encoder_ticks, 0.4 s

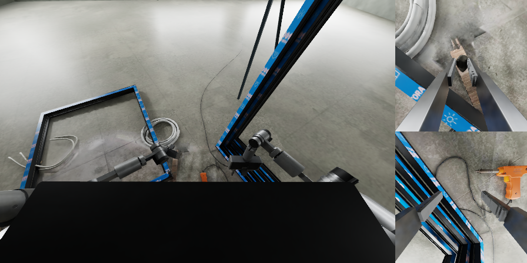R joints 132 -71 -141 -74 49 99 -140, 367 -254 155, -17 0 -99, 3 100 0, 67. L joints -102 -91 143 -65 1 55 -31, 536 170 82, 31 -14 -94, -40 -92 0, 20. Torso joints 111. Base. Camera 144 0 946, 57 0 -82, 0 -100 0
3553,1245,444,1206,2603,3180,458,67,884,1015,3675,1310,2054,2679,1699,20,111,0,0,2048

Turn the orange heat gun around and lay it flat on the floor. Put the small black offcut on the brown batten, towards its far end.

3553,1245,444,1206,2603,3180,458,68,888,1012,3674,1325,2064,2661,1699,8,111,0,0,2048
